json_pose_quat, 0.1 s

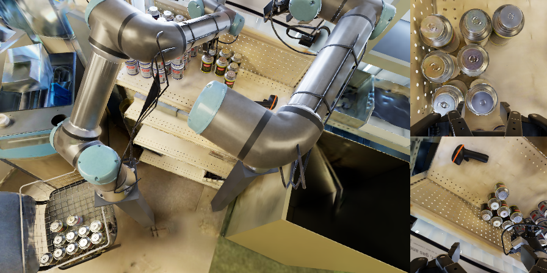R 378 -372 425, 49 0 -87, 2 100 1, 88. L 583 -202 131, 0 0 -100, -77 64 0, 57. Camera -298 107 876, 45 -20 -87, -22 -97 11
{"right": {"position": [0.378, -0.372, 0.425], "rotation": [0.255, 0.009, 0.967, 0.001], "gripper": 0.088}, "left": {"position": [0.583, -0.202, 0.131], "rotation": [0.001, -0.425, 0.905, 0.000], "gripper": 0.057}}

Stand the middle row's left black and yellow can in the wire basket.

{"left": {"position": [0.583, -0.201, 0.107]}}
